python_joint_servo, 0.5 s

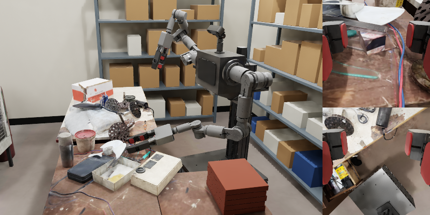R joints 71 29 158 106 120 -106 -92, 272 -503 396, 33 1 -94, -65 -72 -24, 106. L joints -91 -91 151 -80 75 46 -85, 664 83 39, 92 -25 -29, -28 -96 -5, 106. Camera 1026 1679 889, -32 -88 -34, -94 34 0
right.servo_j([1.236, 0.500, 2.758, 1.854, 2.094, -1.849, -1.603])
right.gripper.move(0.106)
left.servo_j([-1.580, -1.592, 2.634, -1.394, 1.309, 0.796, -1.487])
left.gripper.move(0.106)

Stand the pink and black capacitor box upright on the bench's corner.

left.servo_j([-1.633, -1.689, 2.579, -1.269, 1.323, 0.738, -1.490])
